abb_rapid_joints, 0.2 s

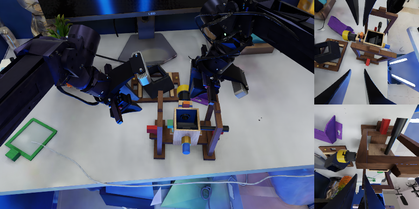R joints 8 116 108 -71 -19 114, 426 -191 148, 10 33 -94, -96 26 -1, 15. L joints -31 136 132 -60 33 53, 433 -54 139, -1 -67 -75, -100 0 1, 30. Camera 71 -12 607, 59 -15 -80, -25 -97 0
T_ROB_R: MoveAbsJ [7.5,115.7,107.9,-70.9,-18.7,113.7], vmax, fine, tool0;
T_ROB_R: g_MoveTo 15.4;
T_ROB_L: MoveAbsJ [-31.3,136.3,131.9,-60.3,33.5,53.5], vmax, fine, tool0;
T_ROB_L: g_MoveTo 29.7;

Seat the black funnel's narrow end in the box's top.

T_ROB_R: MoveAbsJ [7.7,115.6,110.5,-72.3,-19.2,104.5], vmax, fine, tool0;
T_ROB_R: g_MoveTo 24.8;
T_ROB_L: g_MoveTo 30.4;
